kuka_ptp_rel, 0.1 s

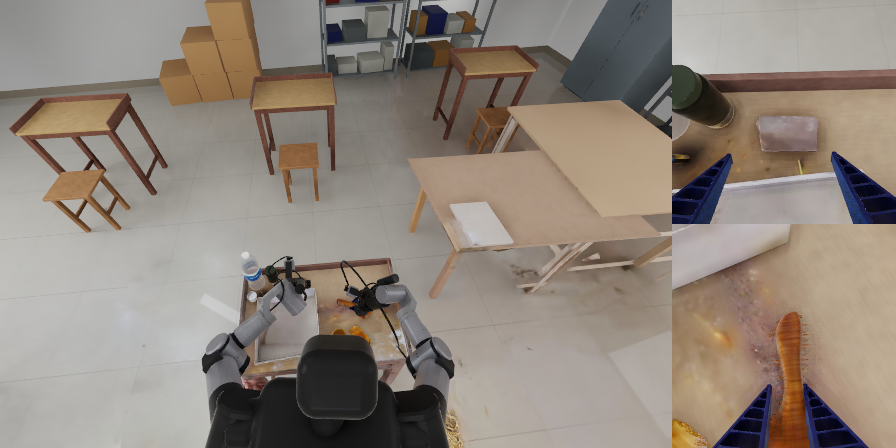R joints -48 -30 30 -61 -72 64 -147, 483 -80 28, 18 59 -79, 95 -31 -1, 28. L joints -48 36 -37 -92 18 78 35, 553 180 123, 65 10 -75, 11 -99 -3, 86. Camera -55 -30 1303, 62 2 -78, 1 -100 -1

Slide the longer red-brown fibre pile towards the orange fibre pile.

R: PTP_REL {A1 -0.34, A2 0.40, A3 0.42, A4 0.71, A5 -0.08, A6 -0.09, A7 -0.35}
R: GRIP(20.6)
L: GRIP(85.4)
